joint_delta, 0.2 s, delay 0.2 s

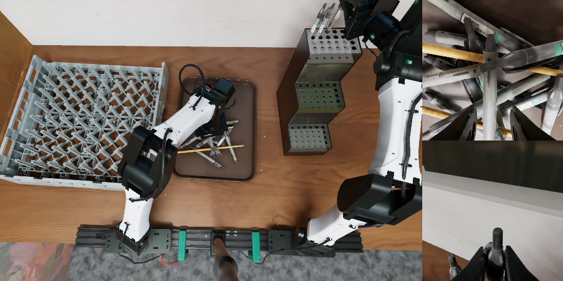R joints -13 105 111 -17 -38 -6, 536 -280 447, 90 41 -16, 42 -91 -1, 14. L joints -33 123 94 -61 1 -45, 348 31 65, 0 -2 -100, 22 -98 2, 25. Camera 24 19 906, 34 1 -94, 2 -100 -1

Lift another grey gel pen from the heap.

R500501475519500475486 L499519494507499499499
